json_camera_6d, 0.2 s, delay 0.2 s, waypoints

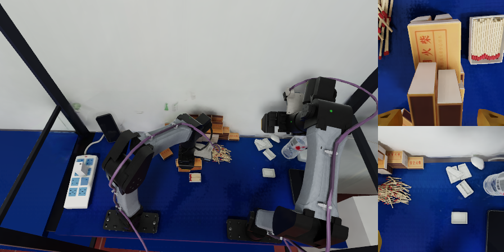R 307 -1 691, -1 8 100, 100 5 1, 93. L -8 137 873, -4 57 82, -5 82 -57, 54. Camera 881, 3 -56 -83
{"right": {"position": [0.307, -0.001, 0.691], "rotation": [0.045, -0.995, 0.085, 0.999, 0.045, 0.005], "gripper": 0.093}, "left": {"position": [-0.008, 0.137, 0.873], "rotation": [0.998, 0.059, 0.002, -0.047, 0.819, -0.572], "gripper": 0.054}}

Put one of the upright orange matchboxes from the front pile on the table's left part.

{"right": {"position": [0.307, -0.001, 0.691], "rotation": [0.045, -0.995, 0.084, 0.999, 0.045, 0.005], "gripper": 0.093}, "left": {"position": [-0.008, 0.136, 0.873], "rotation": [0.999, 0.054, 0.002, -0.043, 0.820, -0.570], "gripper": 0.048}}
